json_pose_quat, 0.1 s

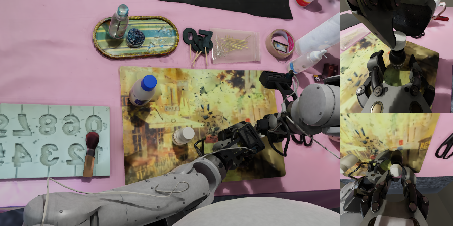R 274 -256 104, 0 0 -100, -8 -100 0, 32. L 272 -253 40, 52 -82 -24, -85 -53 0, 64. Camera 157 210 849, 21 -29 -93, -8 -96 28
{"right": {"position": [0.274, -0.256, 0.104], "rotation": [0.002, -0.999, 0.042, 0.000], "gripper": 0.032}, "left": {"position": [0.272, -0.253, 0.040], "rotation": [0.298, 0.688, -0.382, 0.540], "gripper": 0.064}}

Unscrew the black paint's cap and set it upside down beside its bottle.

{"right": {"position": [0.277, -0.258, 0.125], "rotation": [0.001, -0.999, 0.043, -0.002], "gripper": 0.021}, "left": {"position": [0.271, -0.252, 0.045], "gripper": 0.068}}
